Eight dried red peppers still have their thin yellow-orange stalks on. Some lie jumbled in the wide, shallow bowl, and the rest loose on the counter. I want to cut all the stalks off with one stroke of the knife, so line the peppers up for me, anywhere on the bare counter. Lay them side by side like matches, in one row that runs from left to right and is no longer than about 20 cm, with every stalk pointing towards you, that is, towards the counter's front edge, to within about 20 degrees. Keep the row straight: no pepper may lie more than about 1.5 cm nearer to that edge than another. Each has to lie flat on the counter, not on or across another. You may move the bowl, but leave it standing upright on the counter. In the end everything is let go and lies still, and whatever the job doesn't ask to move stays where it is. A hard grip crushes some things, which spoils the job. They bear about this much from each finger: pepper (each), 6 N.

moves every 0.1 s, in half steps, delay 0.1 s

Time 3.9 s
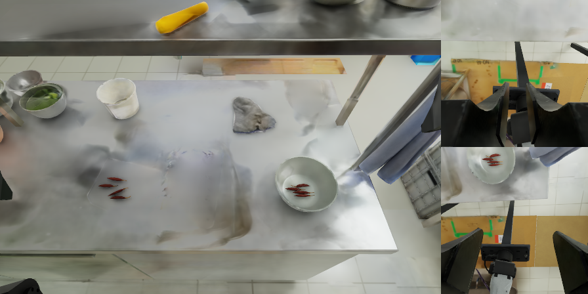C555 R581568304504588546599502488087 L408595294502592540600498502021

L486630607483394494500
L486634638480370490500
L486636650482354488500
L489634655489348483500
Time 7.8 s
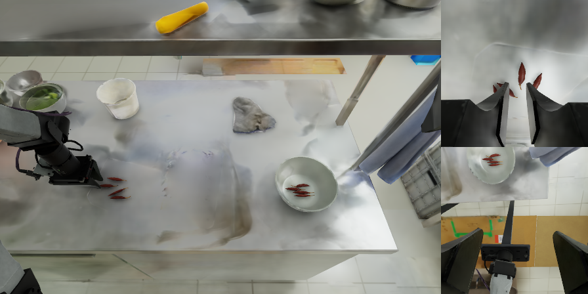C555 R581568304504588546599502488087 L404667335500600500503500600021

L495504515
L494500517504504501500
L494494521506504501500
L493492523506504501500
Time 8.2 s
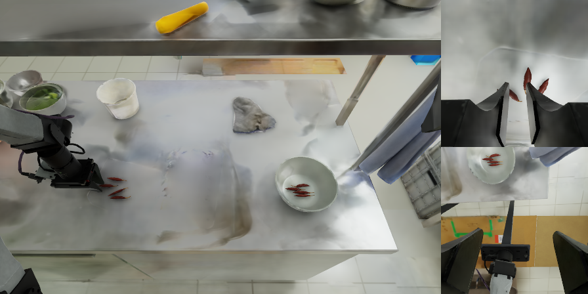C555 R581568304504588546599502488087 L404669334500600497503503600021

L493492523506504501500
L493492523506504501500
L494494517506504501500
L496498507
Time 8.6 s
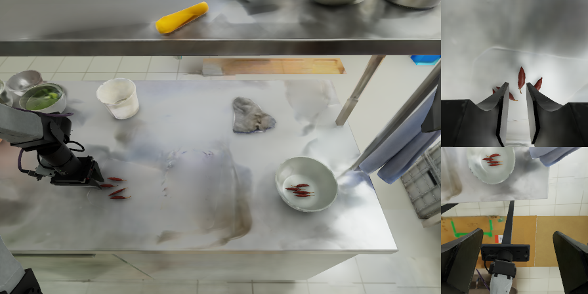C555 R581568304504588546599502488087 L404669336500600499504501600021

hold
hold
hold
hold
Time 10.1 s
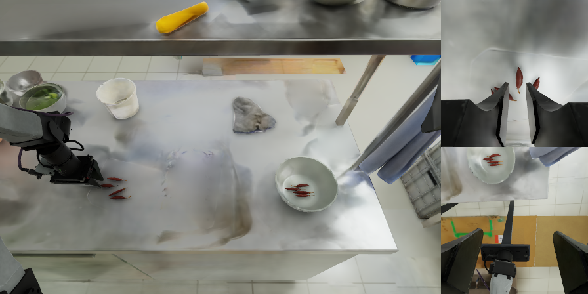C555 R581568304504588546599502488087 L404668336500600500505500600021

L500508502
L502510502
L501508504
L499506506
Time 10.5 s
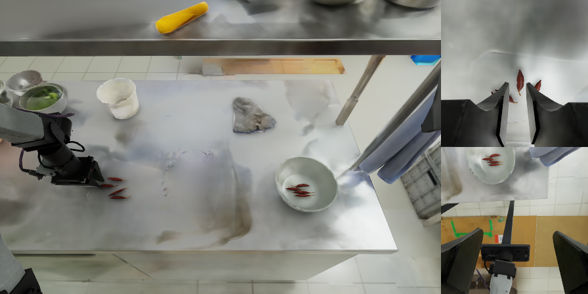C555 R581568304504588546599502488087 L404670336500600499505501600021

L499506506498500500500
L499506506
L499506504
L502504500
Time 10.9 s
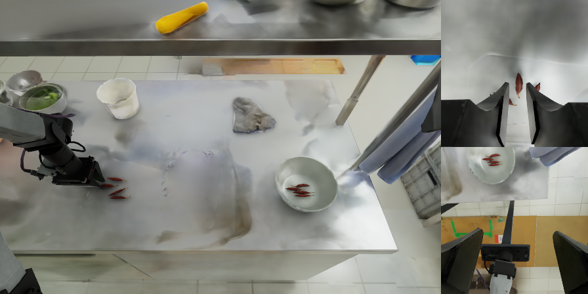C555 R581568304504588546599502488087 L404671337500600499505501600021

L500504500
L500506500
L500506500
L500506500498500500500
L500504500
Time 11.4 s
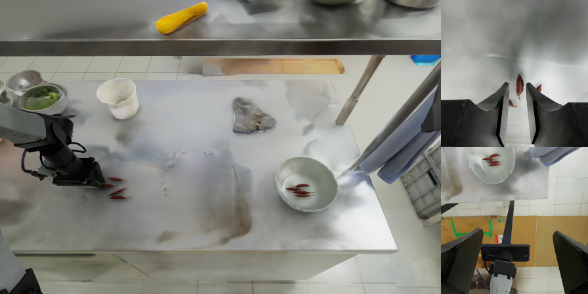C555 R581568304504588546599502488087 L404671336500600498505502600021

L500504502
hold
hold
hold
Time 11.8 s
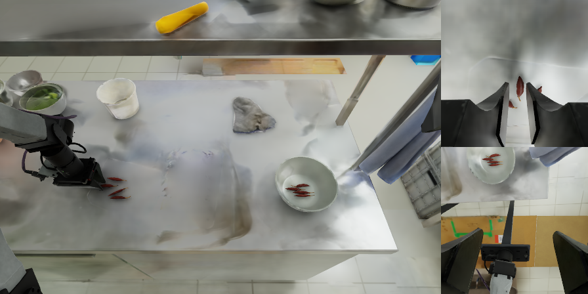C555 R581568304504588546599502488087 L404672336500600498505502600021

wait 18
L500502498
L500504498
L500504500
L500504500
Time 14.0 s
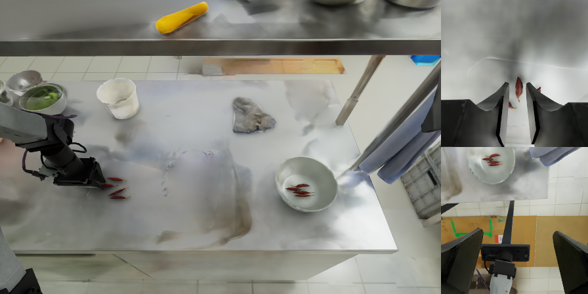C555 R581568304504588546599502488087 L404672337500600497505503600021

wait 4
L500502502
L500504502
L500506502
L500504502
L499502504
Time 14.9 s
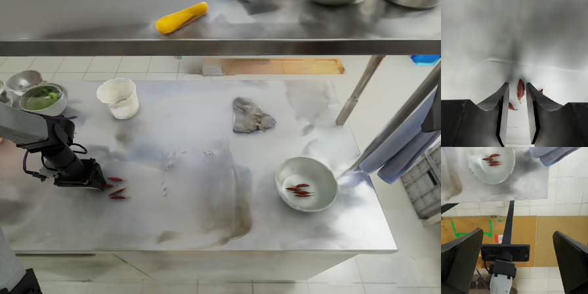C555 R581568304504588546599502488087 L404673336501600496505503600021

L499502506
L499502506
L499500506
L499500506
L499500506
L499500506
L499500506
L499500504
L499500504
L499500504
L499500504
L499500504
hold
R500500500500500500460 L500500502500500500487
R500500500500500500460 L500498502500500500487
R500500500500500500460 L500498500500500500492
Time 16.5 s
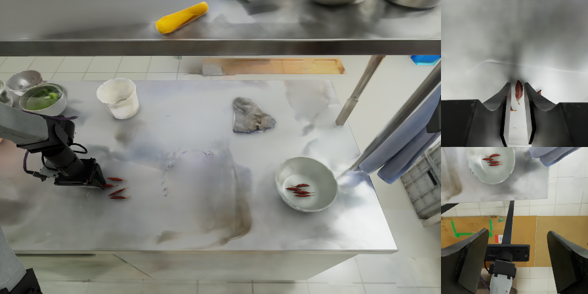C555 R581568304504588546599502488060 L404673337500600498505502600012

R500500500500500500481 L501498496
R500500500500500500487 L501498494
L501498494
R496512501500494500500 L500488500
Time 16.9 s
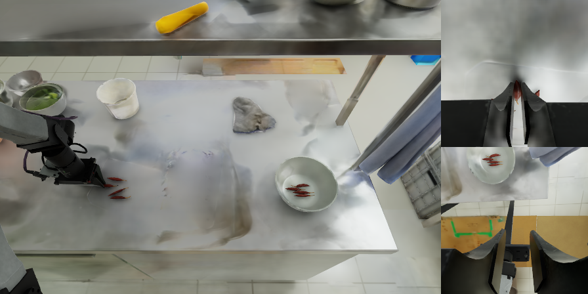C555 R581568304504588546599502488030 L403673337500600498505502600008

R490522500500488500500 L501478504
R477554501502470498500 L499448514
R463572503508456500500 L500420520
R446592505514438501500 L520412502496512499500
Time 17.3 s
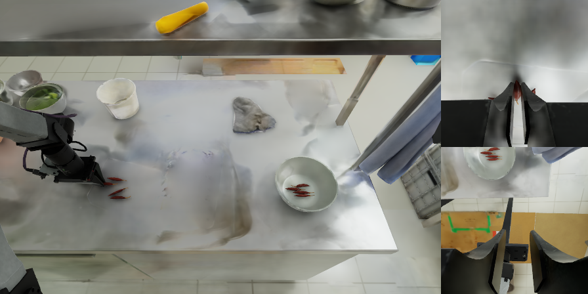C555 R581575303501591542600502494029 L403672339500600499505501600008

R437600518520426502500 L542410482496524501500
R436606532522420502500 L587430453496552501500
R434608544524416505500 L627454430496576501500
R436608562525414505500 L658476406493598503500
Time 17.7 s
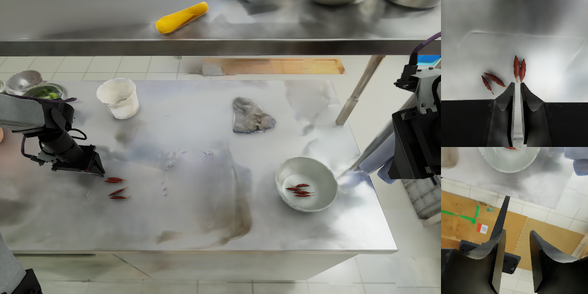C555 R573595301486591540597504526029 L409662340500600501518499598007

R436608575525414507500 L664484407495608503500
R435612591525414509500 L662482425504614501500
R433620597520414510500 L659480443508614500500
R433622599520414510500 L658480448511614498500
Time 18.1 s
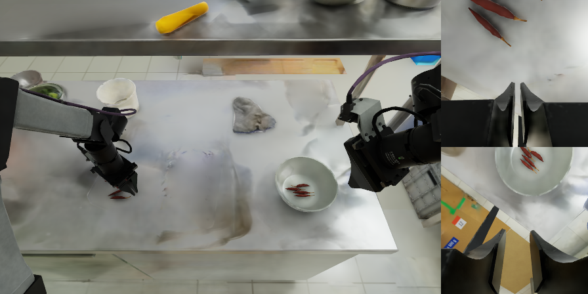C555 R565616309469589534579504561029 L438662325499600496567504574007

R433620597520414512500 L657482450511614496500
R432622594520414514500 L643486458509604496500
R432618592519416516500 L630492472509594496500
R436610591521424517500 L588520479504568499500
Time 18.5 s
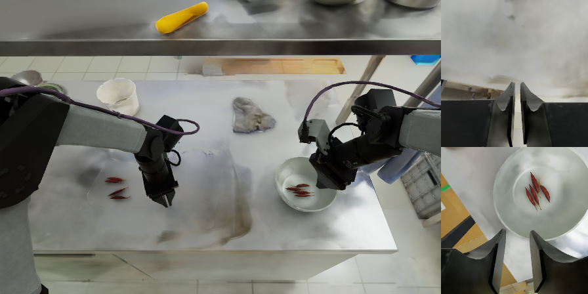C555 R558640320454587518549507587029 L464660317500600501597499525007

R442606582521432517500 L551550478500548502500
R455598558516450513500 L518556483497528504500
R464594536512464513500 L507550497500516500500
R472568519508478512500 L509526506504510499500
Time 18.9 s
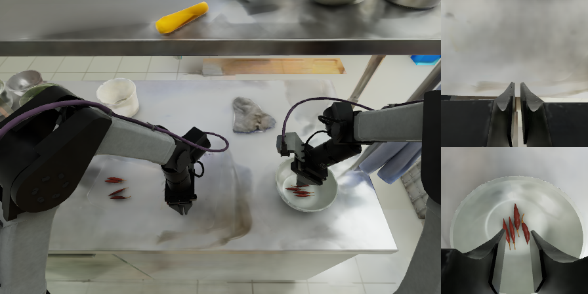C555 R553659332447585508521503598029 L472667313500600500600500502007

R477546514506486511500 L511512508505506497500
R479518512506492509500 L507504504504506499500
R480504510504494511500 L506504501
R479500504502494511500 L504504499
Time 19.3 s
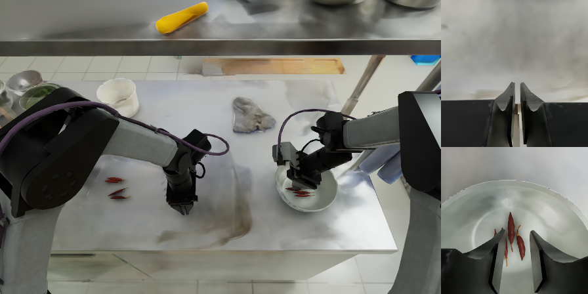C555 R552667333447584508515500599029 L472669314501600501600499501007

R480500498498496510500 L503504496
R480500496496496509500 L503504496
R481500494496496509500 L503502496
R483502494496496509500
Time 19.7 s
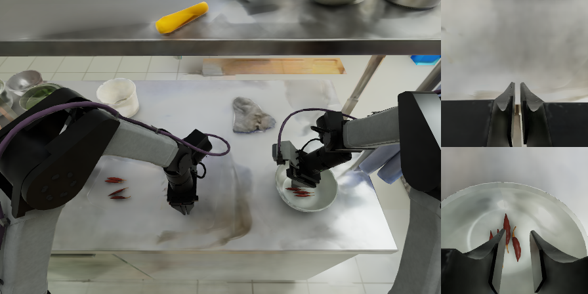C555 R552667335446583509514498599029 L473669314501600502600499499007

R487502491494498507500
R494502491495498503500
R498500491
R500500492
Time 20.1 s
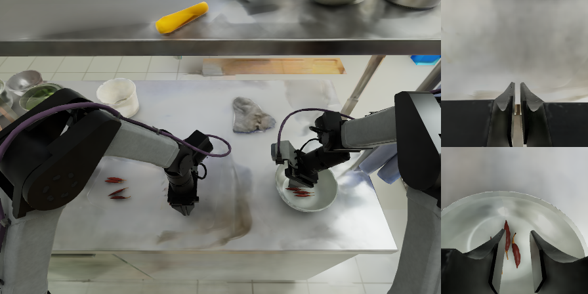C555 R550667334443581508513499599029 L473669314501600502600499498007

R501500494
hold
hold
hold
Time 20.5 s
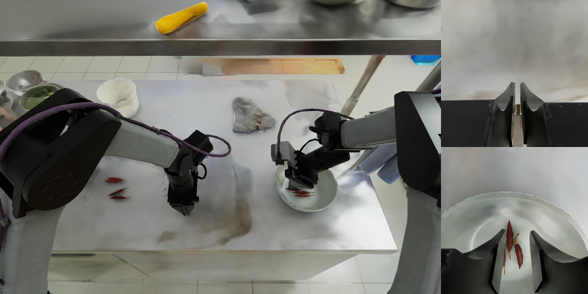C555 R550667334442582507513501599029 L473669314501600502600499498007

hold
hold
L498490500500498500514
L498480500500498500514
L498458500500498500510
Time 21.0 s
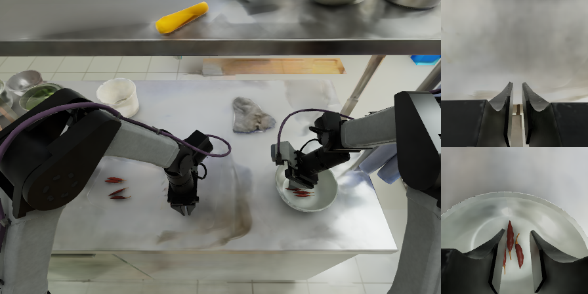C555 R550667333442582507513501599029 L473669314501600502600499498015

L498436500
L481430504500482500500
L467430514500468498500
L426444524501432496500
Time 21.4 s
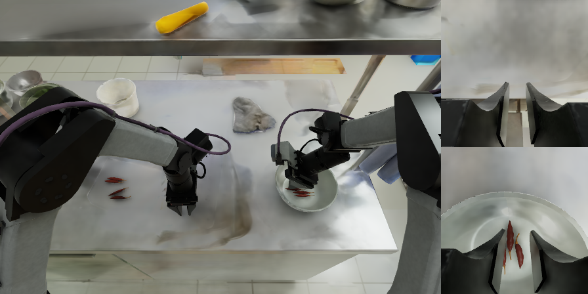C555 R550667333442582507513501599029 L473665313501600501600499499021

L380462527498398498500
L346476526496368497500
L345478538501352494500
L353478550507346493500
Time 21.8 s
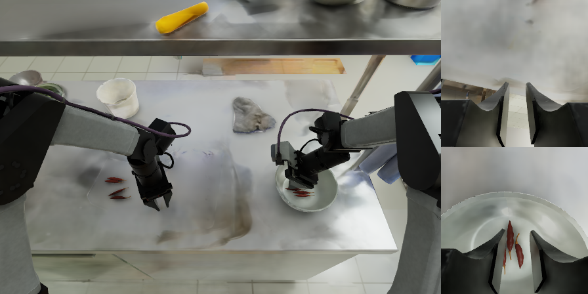C555 R550667333442582507513501599029 L453662316499600498589502546021

L356476556511344494500
L373482554513358497500
L388488547513372497500
L425510536511408498500
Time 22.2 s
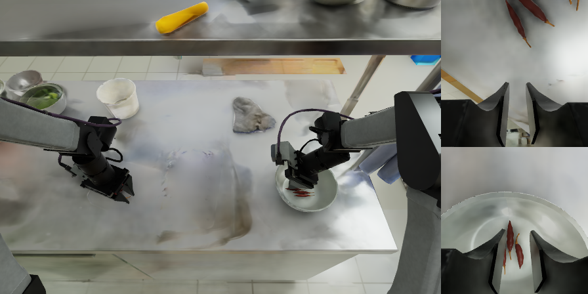C555 R550667333442582507513501599029 L429662322500600499534501594021

L452526527511434498500
L476532520508462500500
L486538507504476499500
L489524502502484498500
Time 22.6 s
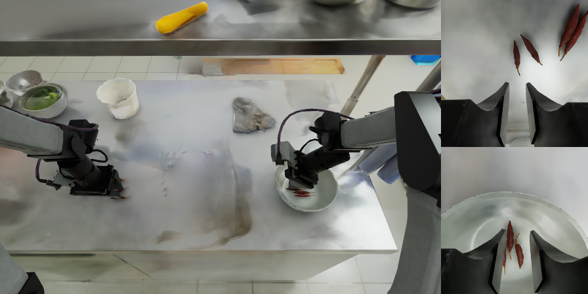C555 R550667333442582507513501599029 L423665326500600503505497600021

L490510500502488498500
L490502500502488498500
L491502496502490498500
L489502494500490500500
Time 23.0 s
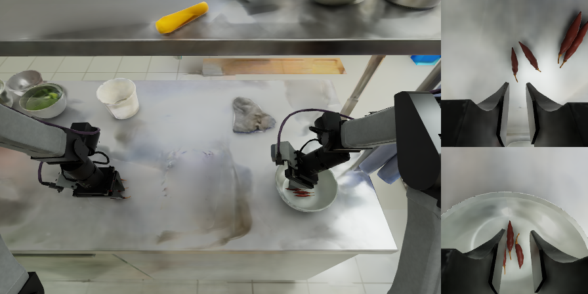C555 R550667333442582507513501599029 L423667327500600504503496600021

L489502492500490500500
L493500494500492500500
L496498497
L498496502
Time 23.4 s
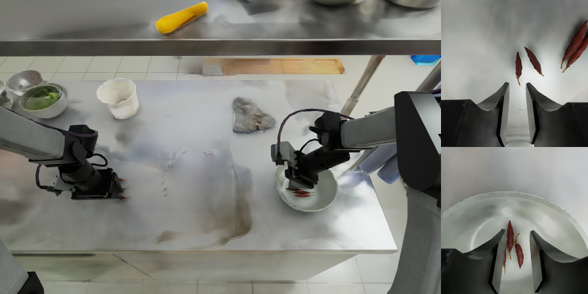C555 R550667333443582507513501599029 L421668326500600504500496600021

L499494504
L499494504
L499496504
L499496504
L500496502
L500496502
L500496502
L499496504
L499496504
L499496504
L500496502
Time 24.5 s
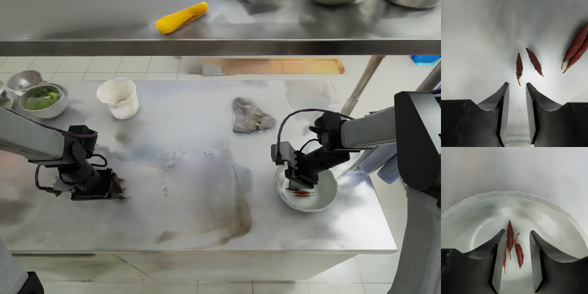C555 R550667333443582507513501599029 L421668326500600504499496600021

hold
hold
hold
hold
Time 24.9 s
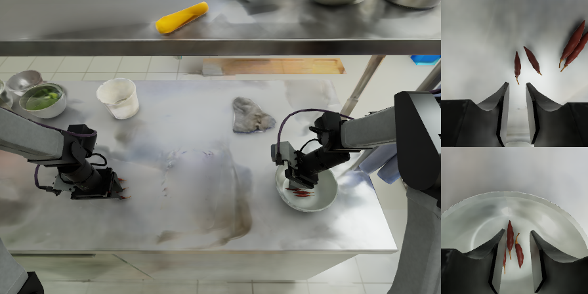C555 R550667333443582507513501599029 L421668326500600504498496600021

R497502495 L502506502498498500500
R493502493498500502500 L504510503496496499500
R493504486496498501500 L504514503
R491506482 L504518503494496499500
R491510484 L504520503494496499500
R493512486 L504522501494496499500
R496514491496498501500 L502522498494498499500
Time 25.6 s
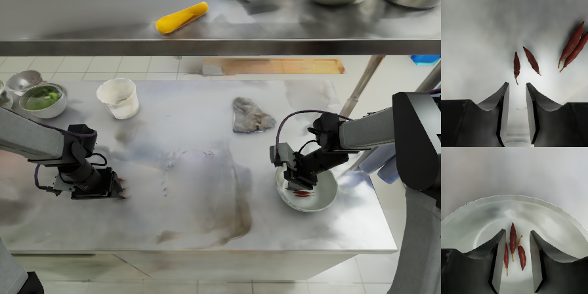C555 R549668332443582506512501599029 L421668326500600504498496600021

R497520493 L502520500494498499500
R498524491494498501500 L504518501
R498528491494498501500 L504518501
R500528492494498501500 L504518503
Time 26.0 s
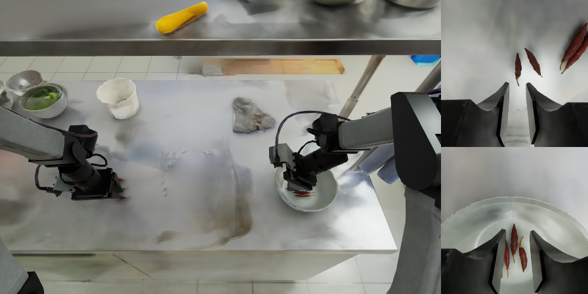C555 R549669332443582505511502599029 L421668326500600504497496600021

R499524494 L504516503
R498520498 L502514500
R498520498496498499500 L502506500
R500522498
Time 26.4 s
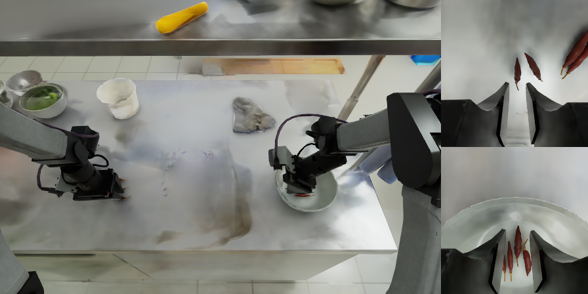C555 R549670331443582503511504599029 L421670326500600502497498600021

R500520500
R500518500
R500516502 L503500496
R500516502 L503500496
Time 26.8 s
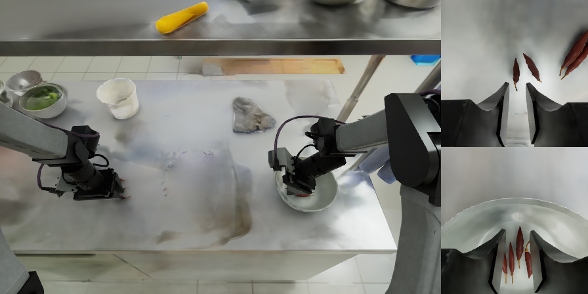C555 R549671330443582502511505599029 L421670327500600502496498600021

R500516502
R500516502
R499514504
R499512504
R500510502
R500510500
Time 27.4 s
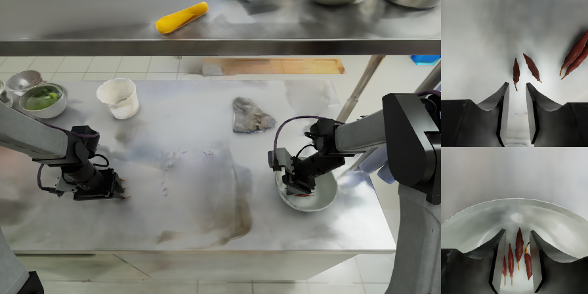C555 R549672331443582502511505599029 L421670327500600502496498600021

R500508498
R498508498
R499508496
R499508496 L500504498
R499508496 L500506498
R499508496 L500508500
R499508496 L500510502498500500500
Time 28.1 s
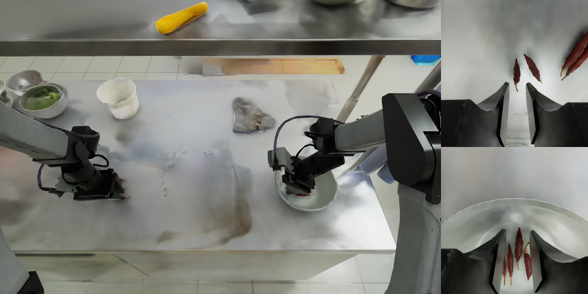C555 R549672331443582502511505599029 L421671327500600502496498600021

R499508496 L499510504
R499508496 L501508506498500500500
R499508496 L501504506
R499508496 L500504508
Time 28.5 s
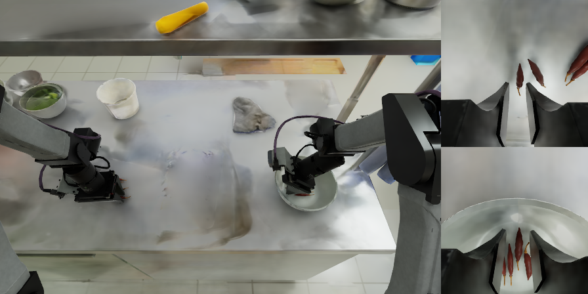C555 R549672331443582502511505599029 L421672326500600500496500600021

R499508496 L500502502
R499508496 L500504500
R499508496
R499508496
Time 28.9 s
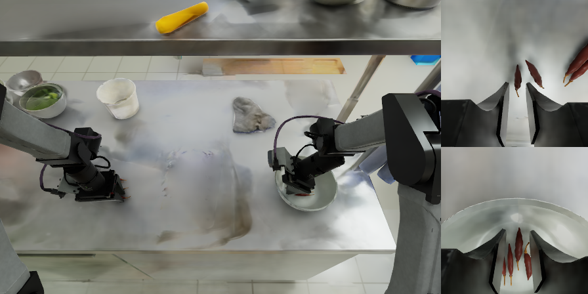C555 R549672331443582502511505599029 L421673326500600500496500600021

R499508496
R499508496
R499508496
R501508496
R499508496
R499508496
R499508496
R499508496
R499504496498498502479 L500500502500500500487
R501498496498498502479 L500500502500500500487
R500498490496500501487 L499500504500500500492
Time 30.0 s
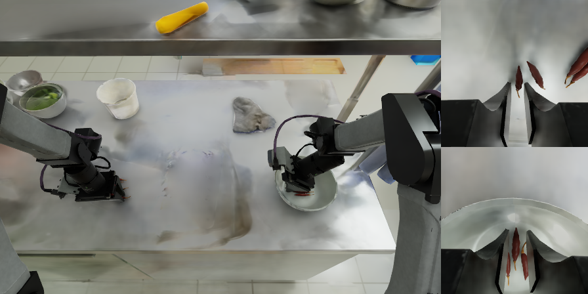C555 R549672332443582503510503599014 L421673326500600499496501600012

R500498482494500501500
R500498482494500501500
R500498482494500501500
R500498482494502501500
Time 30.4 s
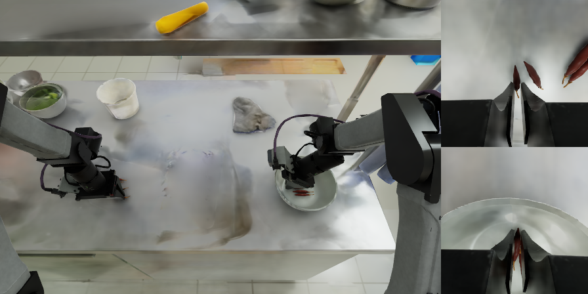C555 R549672333443582503509503600007 L421673327500600500496500600008

R500498482494502501500
R500498482494502501500
R499498484494502501500
R499498484494502501500
R499498484494500501500
R501492486494500501500 L500488502
R500484490494500501500 L501476506
R500484490494502501500 L501448515
R500486490494502501500 L502422519
R500486492 L520414504500516500500
R499486494 L537414487502532500500
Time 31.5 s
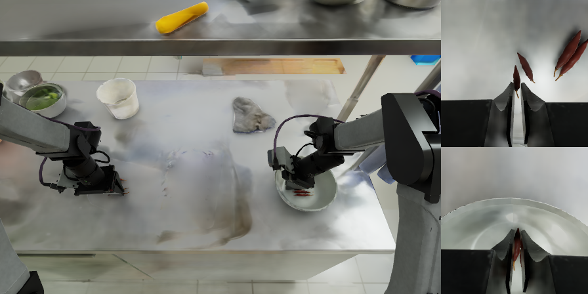C555 R549672332443582502509504600007 L421669330500600499496501600008

R499486494 L579440453500572502500
R501486494 L612464429498604502500
R501486496 L636480413500632502500
R500486502 L642486404500644502500
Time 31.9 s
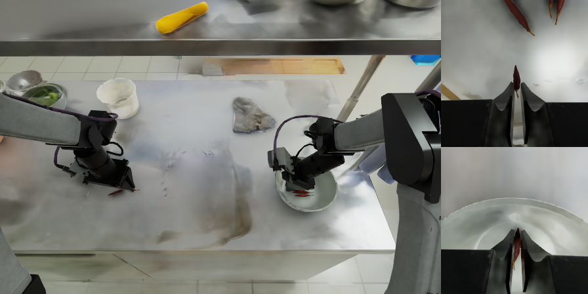C555 R549672331443582500509506599007 L435661326500600501530499595008

R500486510 L642484413502652502500
R501486515506500501500 L642484423504654501500
R501488516506500501500 L624488442504640499500
R501492515 L605500456504624499500
